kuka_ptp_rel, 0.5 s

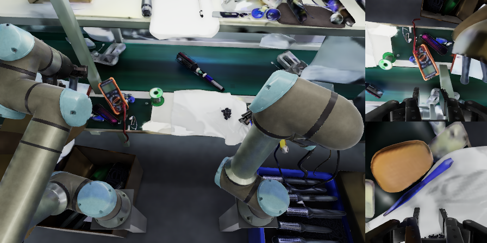R joints 55 -80 140 -153 -65 -86, 448 -316 21, 27 33 -91, -79 61 -1, 31. L joints 73 -127 113 -104 -83 -14, 370 371 436, 50 0 -87, 0 100 0, 33. Camera -160 17 1016, 51 -1 -86, -1 -100 1

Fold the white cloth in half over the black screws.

R: PTP_REL {A1 0.00, A2 0.65, A3 0.15, A4 -0.82, A5 0.00, A6 0.00}
R: GRIP(30.8)
L: GRIP(30.7)
